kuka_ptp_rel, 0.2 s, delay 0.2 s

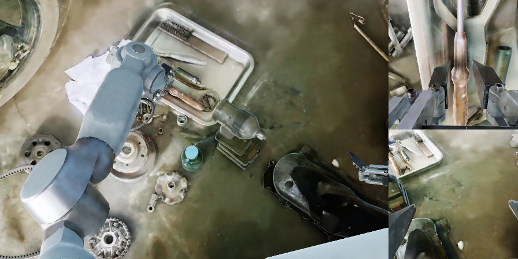R joints -120 54 45 113 30 -3 -11, 297 -341 239, 79 20 -58, 25 -97 1, 101. L joints 16 -87 37 -26 -131 19 -40, 588 32 30, 19 -23 -95, 67 -68 30, 24. Camera 112 71 1203, 29 -7 -96, -22 -97 0

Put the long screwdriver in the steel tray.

L: PTP_REL {A1 -0.02, A2 0.00, A3 -0.10, A4 0.03, A5 -0.02, A6 0.06, A7 0.02}
L: GRIP(28.2)
